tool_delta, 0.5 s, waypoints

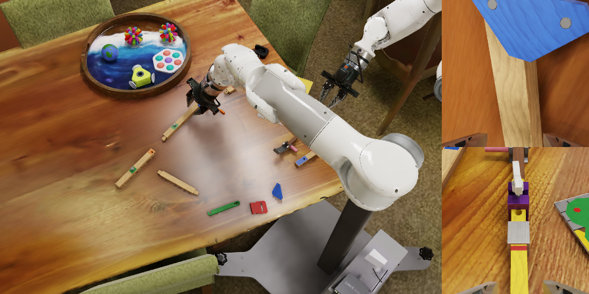R 359 1145 851, -54 63 -56, -72 0 70, 24. L -106 1156 845, -46 88 8, 64 39 -66, 30. Camera 1204, 0 86 51, 100 0 0

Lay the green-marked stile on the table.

R500500500500500500501 L503503533500499499499
